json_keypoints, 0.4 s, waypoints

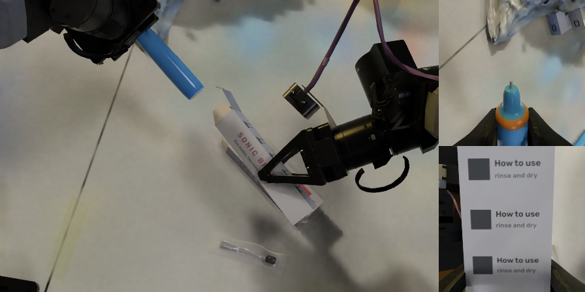R 209 -68 136, -36 83 -42, 36 -29 -89, 49. L 362 139 177, 45 -18 -87, 63 -62 46, 22. Camera 8 11 724, 36 -1 -93, 15 -99 7
{"right": {"points": [251.7, -168.1, 186.4, 196.0, -58.1, 166.8, 221.1, -77.8, 105.8]}, "left": {"points": [307.9, 160.1, 281.8, 375.6, 125.5, 186.7, 348.9, 151.8, 167.4]}}

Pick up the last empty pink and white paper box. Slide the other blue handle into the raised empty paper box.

{"right": {"points": [251.7, -168.2, 186.0, 196.4, -58.4, 165.7, 220.7, -77.6, 106.3]}, "left": {"points": [282.3, 115.2, 289.4, 352.0, 103.1, 191.9, 339.3, 115.9, 183.3]}}
